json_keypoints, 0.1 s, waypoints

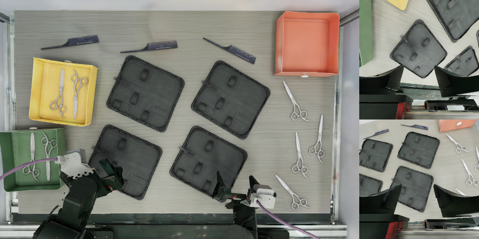R 257 -186 147, 85 -6 -52, -12 -99 -9, 92. L 262 209 114, 48 -1 -88, 32 -93 19, 93. Camera 450 -5 844, -3 -2 -100, 1 -100 2
{"right": {"points": [155.1, -179.3, 209.6, 264.0, -130.6, 152.0, 250.1, -241.8, 141.5]}, "left": {"points": [203.8, 210.3, 219.5, 280.0, 156.3, 125.3, 243.5, 261.0, 103.6]}}

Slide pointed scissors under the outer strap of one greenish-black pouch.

{"right": {"points": [157.9, -194.3, 205.6, 266.9, -145.6, 148.1, 252.9, -256.7, 137.6]}, "left": {"points": [219.8, 208.4, 219.2, 294.1, 159.8, 123.9, 261.4, 253.8, 104.4]}}
